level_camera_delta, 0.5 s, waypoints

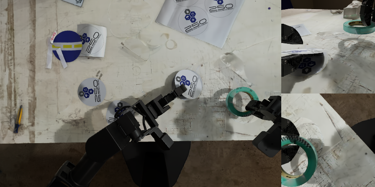R 355 640 -37, 0 100 0, -77 0 64, 19. L 102 643 37, 70 52 49, -43 85 -30, 22. Camera 705, -7 100 3, 100 7 0

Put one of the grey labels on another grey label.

R500500500501500500481 L485530490500500501502
